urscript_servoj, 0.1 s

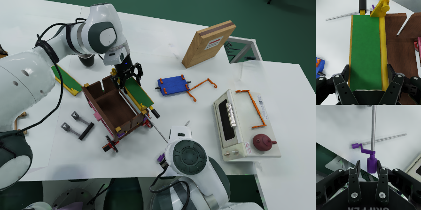R joints 9 -50 33 -150 10 106 -9, 251 -184 212, 17 -19 -97, 61 -75 26, 40. L joints -15 31 -19 -72 -21 91 117, 540 -4 220, -38 -36 -85, -61 79 -6, 73. Camera 150 11 868, 43 -18 -89, -2 -98 19
servoj([0.1528, -0.8783, 0.5688, -2.6221, 0.1816, 1.8583, -0.1625]) # right
rq_move(139) # right
servoj([-0.2632, 0.5464, -0.3296, -1.2582, -0.3643, 1.5905, 2.0462]) # left
rq_move(43) # left

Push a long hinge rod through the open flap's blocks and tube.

servoj([0.1311, -0.8785, 0.5929, -2.6158, 0.1505, 1.8570, -0.1307]) # right
rq_move(138) # right
rq_move(160) # left
